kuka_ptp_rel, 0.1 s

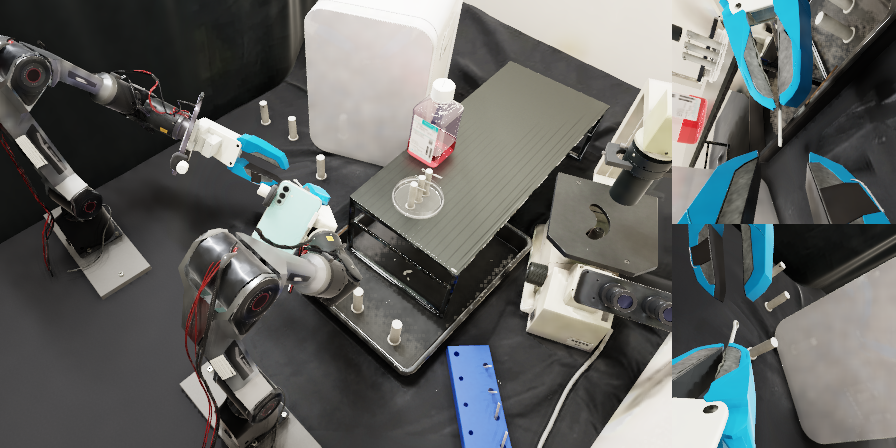R joints 1 87 -27 -75 -56 120, 335 -34 128, 52 79 -33, 66 -13 74, 2. L joints 12 88 -30 89 -63 163, 328 39 138, 42 -84 -35, -49 12 -86, 30. Camera -108 -562 904, 44 44 -79, 71 -71 0

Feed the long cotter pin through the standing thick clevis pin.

R: PTP_REL {A1 0.14, A2 0.25, A3 0.10, A4 0.35, A5 -0.02, A6 -0.37}
R: GRIP(0.0)
L: PTP_REL {A1 -0.09, A2 -0.16, A3 0.25, A4 -0.32, A5 0.16, A6 0.27}
L: GRIP(31.2)
